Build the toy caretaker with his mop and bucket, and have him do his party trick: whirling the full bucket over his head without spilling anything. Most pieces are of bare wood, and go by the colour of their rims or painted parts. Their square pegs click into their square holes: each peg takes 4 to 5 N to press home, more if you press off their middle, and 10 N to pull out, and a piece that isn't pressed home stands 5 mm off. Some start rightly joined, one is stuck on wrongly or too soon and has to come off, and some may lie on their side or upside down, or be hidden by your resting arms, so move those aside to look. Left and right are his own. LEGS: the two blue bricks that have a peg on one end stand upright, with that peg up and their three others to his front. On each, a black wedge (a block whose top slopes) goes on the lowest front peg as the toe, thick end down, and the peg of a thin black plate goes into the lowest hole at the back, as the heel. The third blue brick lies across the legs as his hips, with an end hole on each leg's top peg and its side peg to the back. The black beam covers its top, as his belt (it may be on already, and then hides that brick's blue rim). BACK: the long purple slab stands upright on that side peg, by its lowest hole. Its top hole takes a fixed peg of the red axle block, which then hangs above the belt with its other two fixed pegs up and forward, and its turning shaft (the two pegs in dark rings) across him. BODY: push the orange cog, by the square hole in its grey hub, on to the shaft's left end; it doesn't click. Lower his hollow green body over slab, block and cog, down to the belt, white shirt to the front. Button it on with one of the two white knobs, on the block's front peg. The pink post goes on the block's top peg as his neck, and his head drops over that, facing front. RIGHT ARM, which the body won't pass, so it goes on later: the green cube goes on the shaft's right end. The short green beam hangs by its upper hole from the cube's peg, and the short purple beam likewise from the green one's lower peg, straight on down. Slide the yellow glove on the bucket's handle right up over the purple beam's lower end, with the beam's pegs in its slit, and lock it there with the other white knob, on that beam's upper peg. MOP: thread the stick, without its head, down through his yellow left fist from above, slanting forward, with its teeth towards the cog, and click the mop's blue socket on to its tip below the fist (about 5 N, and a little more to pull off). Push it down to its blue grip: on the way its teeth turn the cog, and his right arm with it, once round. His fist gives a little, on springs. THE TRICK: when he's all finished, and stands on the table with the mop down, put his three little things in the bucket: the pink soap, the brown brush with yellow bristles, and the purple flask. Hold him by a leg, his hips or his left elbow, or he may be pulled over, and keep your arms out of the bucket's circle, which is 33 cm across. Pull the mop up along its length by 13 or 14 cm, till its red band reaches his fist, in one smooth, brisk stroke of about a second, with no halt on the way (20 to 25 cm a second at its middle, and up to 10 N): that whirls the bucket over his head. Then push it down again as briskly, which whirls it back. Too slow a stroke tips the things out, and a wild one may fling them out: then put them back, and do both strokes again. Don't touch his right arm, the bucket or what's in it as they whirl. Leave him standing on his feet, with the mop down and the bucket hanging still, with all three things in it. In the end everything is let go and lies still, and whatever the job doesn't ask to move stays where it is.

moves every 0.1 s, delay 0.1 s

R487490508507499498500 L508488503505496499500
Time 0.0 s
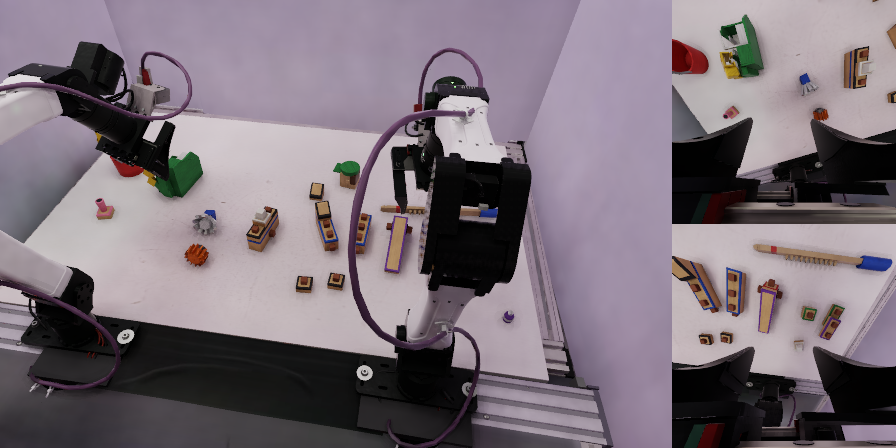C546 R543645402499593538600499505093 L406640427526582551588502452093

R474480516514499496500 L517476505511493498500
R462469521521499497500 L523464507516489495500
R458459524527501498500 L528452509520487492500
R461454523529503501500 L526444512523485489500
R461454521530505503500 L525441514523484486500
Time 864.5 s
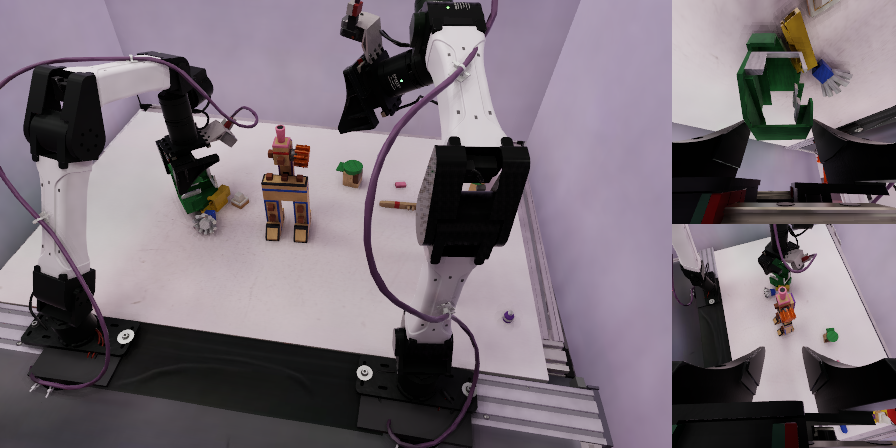C546 R502603413421552534540502592060 L411664442501600497553497415093

L504493503505500498500
L504491502505500498500
L503491502505500498500
L503491502505500498500
L503491502505500498500
L503491502505500498500
L503491501505500498500
L503492501504500498500
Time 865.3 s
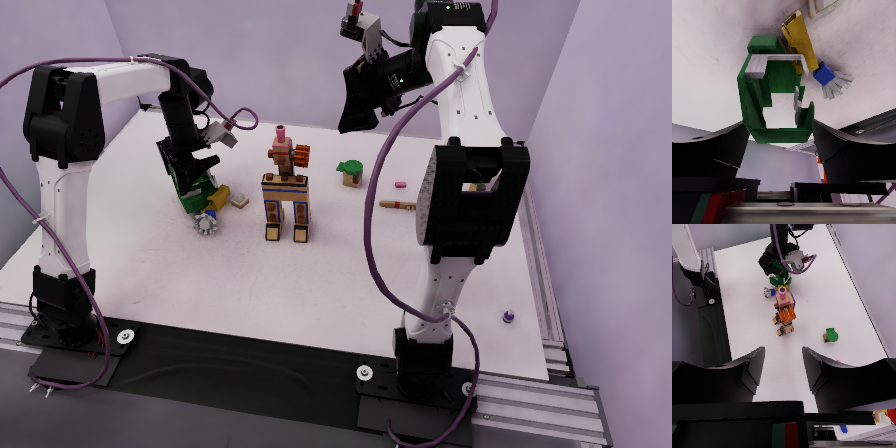C546 R502603413421552534540502592060 L411664442502600499553498415093

L503494501503500499500
L503498501
L502499500
L502499500
L502499500
L502499500
L502499500
L502499500
hold
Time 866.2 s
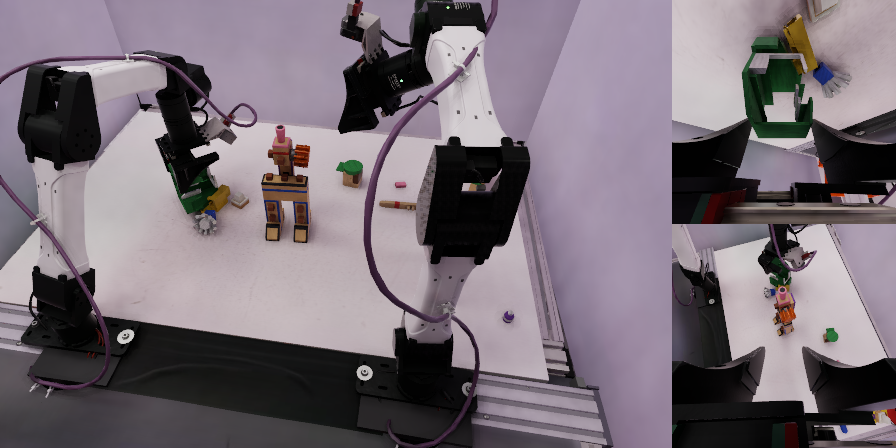C546 R502603413421552534540502592060 L411662443503600501553499415093

hold
hold
hold
hold
hold
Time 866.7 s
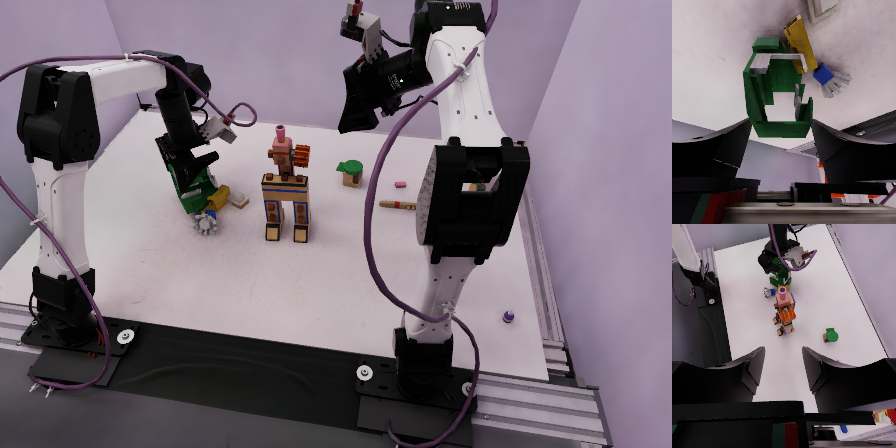C546 R502603413421552534540502592060 L411662443503600501553500415093

hold
L500500500500500500462
L500500500500500500462
L500500500500500500472
L500500500500500500489
L500500500500500500489
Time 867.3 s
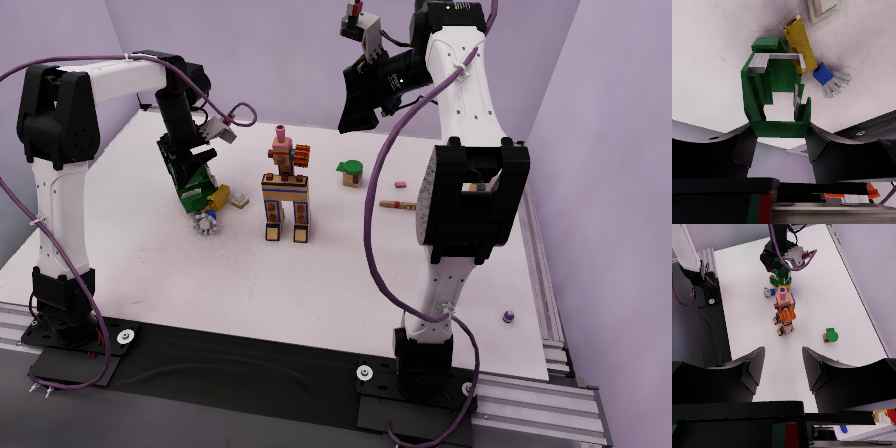C546 R502603413421552534540502592060 L411662443503600501553500415067

L500500500500500500489
L500488501
L500476501
L508461505503499496490
L516449509506497492490
L528456512508496486490
L536466512509495481490
L543473511509496478490
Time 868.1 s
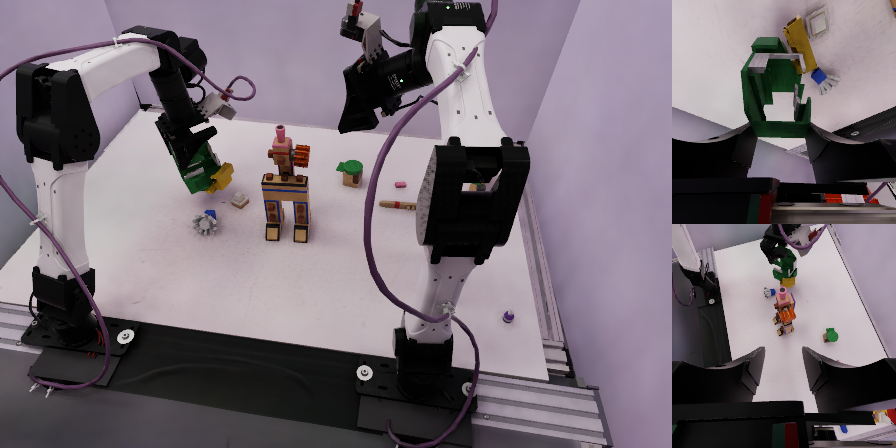C546 R502603413421552534540502592060 L415649447511599510556502417067

L549472515511497475490
L541475516511498479490
L544469519512499477490
L546464521513499475490
L552457522515500471490
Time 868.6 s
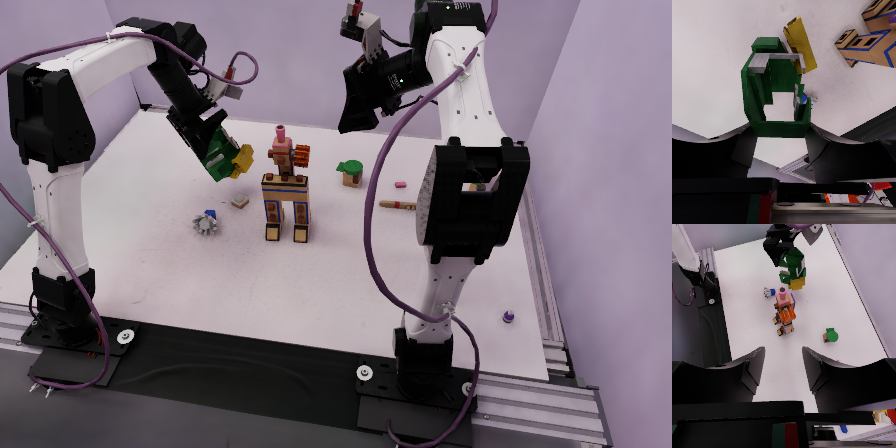C546 R502603413421552534540502592060 L427644449530594517560496420067

L557448523517501469490
L558440521517503467490
L558436518517504467490
L556433515516506467490
L554431512516507467490
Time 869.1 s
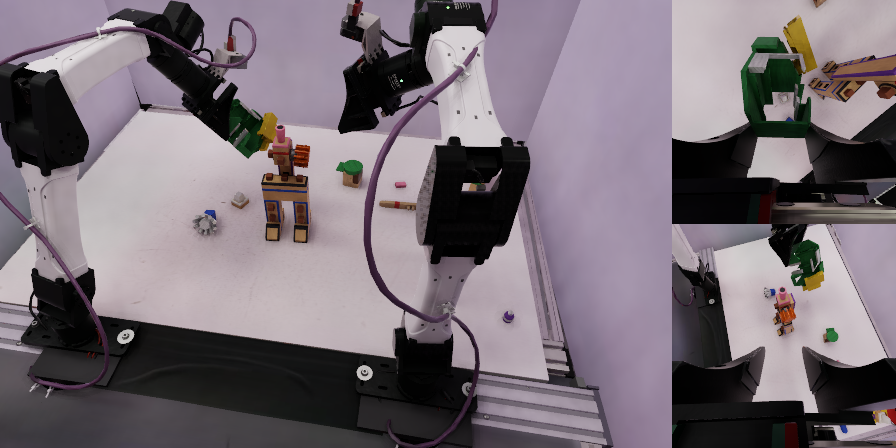C546 R502603413421552534540502592060 L440633453553580527559489420067

L543441510514506474490
L541438507515508474490
L541436504515509473490
L542431499516512471490
L543426495516514469490
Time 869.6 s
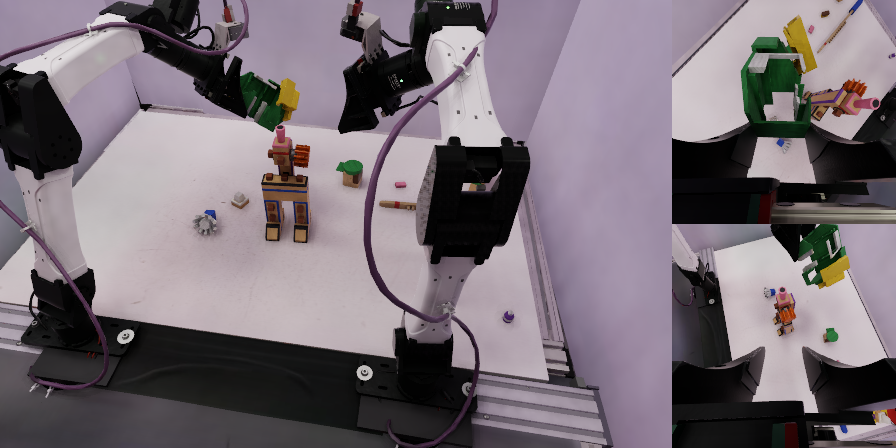C546 R502603413421552534540502592060 L453618455573560532551483416067

L540429488516516470490
L538434484515517470490
L534444479515519472490
L530449476516521472490
L524463471517522474490
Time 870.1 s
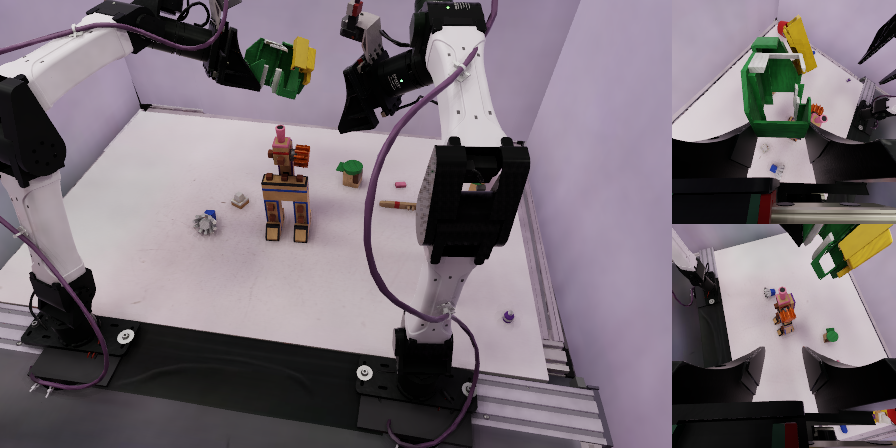C546 R502603413421552534540502592060 L463602449591533526533480408067

L518474466518523474490
L511486462519523477490
L507491461520522479490
L505487470519518483490
L504486474519515485490
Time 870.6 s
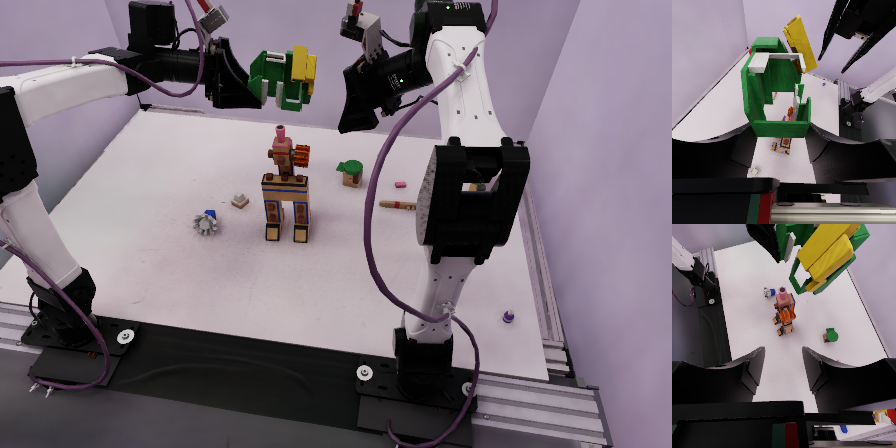C546 R502603413421552534540502592060 L465606436599512508510482402067

L503486479517512488490
L502491480515511490490
L503492484512509492490
L506493490510506494490
L508495494509504495490
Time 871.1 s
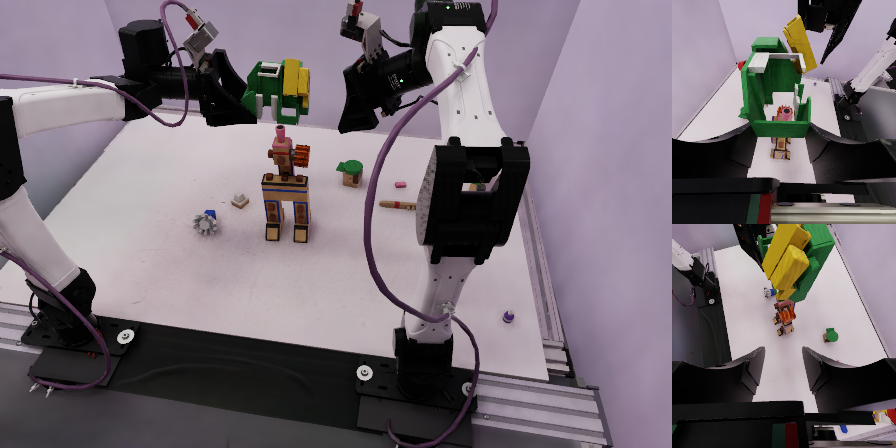C546 R502603413421552534540502592060 L465607430600503499499491400067

L509496496508503496490
L509498498507502496490
L509499499506502497490
L509501501505501497490
L509502502505501497490
